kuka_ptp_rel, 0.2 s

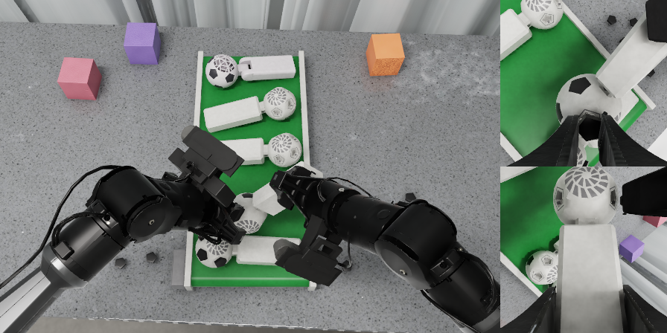R joints 42 75 -81 2 57 -115, 259 -46 223, 53 47 -70, 14 77 62, 44. L joints -44 83 -84 -12 64 -6, 238 41 194, 27 -49 -83, -64 -73 22, 18. Camera -1 0 850, 42 2 -91, 3 -100 -1

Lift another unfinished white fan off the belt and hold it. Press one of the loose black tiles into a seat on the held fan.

R: GRIP(0.0)
L: PTP_REL {A1 -0.02, A2 0.06, A3 0.21, A4 -0.02, A5 -0.24, A6 0.04}
L: GRIP(12.6)
